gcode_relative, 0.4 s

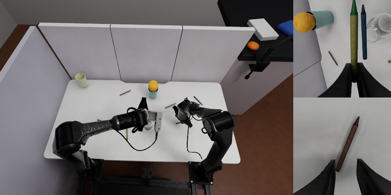R 297 -223 51, 7 -12 -99, -81 -58 1, 25. L 245 18 252, 52 -5 -85, -85 9 -52, 7. Camera -115 -3 1005, 52 1 -86, 3 -100 1

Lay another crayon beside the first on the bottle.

T1 G91 G1 X1.1 Y-1.4 Z-8.4 A0.8 B0.9 C-12.5 S26.1
T2 G91 G1 X-3.5 Y-4.1 Z-4.8 A-1.8 B-2.6 C1.9 S0.0
